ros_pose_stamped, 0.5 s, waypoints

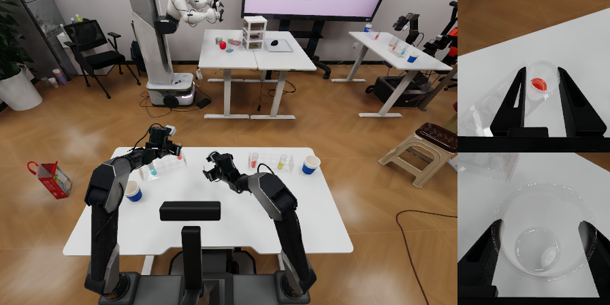R 444 -7 121, 69 51 -51, 60 -80 0, 73. L 535 161 176, 76 -29 -59, -35 -94 0, 30. Camera -120 -69 856, 67 -2 -74, -1 -100 2
right_pose: {position: {x: 0.4444, y: -0.0068, z: 0.1214}, orientation: {x: -0.826, y: -0.274, z: -0.467, w: 0.156}}
right_gripper: {position: 0.0733}
left_pose: {position: {x: 0.5350, y: 0.1612, z: 0.1758}, orientation: {x: 0.878, y: -0.157, z: 0.445, w: 0.083}}
left_gripper: {position: 0.0296}

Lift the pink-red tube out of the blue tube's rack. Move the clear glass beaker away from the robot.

right_pose: {position: {x: 0.5250, y: -0.0116, z: 0.1226}, orientation: {x: -0.835, y: -0.239, z: -0.477, w: 0.138}}
right_gripper: {position: 0.0672}
left_pose: {position: {x: 0.5361, y: 0.1620, z: 0.1971}, orientation: {x: 0.875, y: -0.156, z: 0.451, w: 0.083}}
left_gripper: {position: 0.0236}
